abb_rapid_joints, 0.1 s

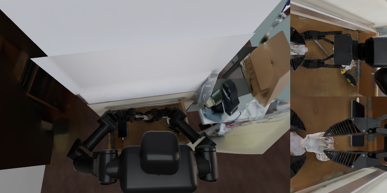R joints -14 -22 42 -91 11 16 60, 337 47 15, -7 76 -64, 100 9 -1, 47. L joints -7 50 -35 -115 12 23 -48, 335 76 83, 7 -76 -64, -100 -9 0, 19. Camera 56 46 1313, 34 0 -94, -3 -100 -1
T_ROB_R: MoveAbsJ [-14.4,-22.3,42.5,-91.4,10.8,16.2,60.0], vmax, fine, tool0;
T_ROB_R: g_MoveTo 47.0;
T_ROB_L: MoveAbsJ [-7.5,50.4,-35.0,-114.9,11.7,23.1,-48.2], vmax, fine, tool0;
T_ROB_L: g_MoveTo 19.4;

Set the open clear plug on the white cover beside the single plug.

T_ROB_R: MoveAbsJ [-14.6,-22.2,42.6,-91.2,11.0,16.1,59.9], vmax, fine, tool0;
T_ROB_R: g_MoveTo 34.2;
T_ROB_L: MoveAbsJ [-8.0,49.6,-35.7,-114.2,11.0,23.2,-48.2], vmax, fine, tool0;
T_ROB_L: g_MoveTo 6.2;
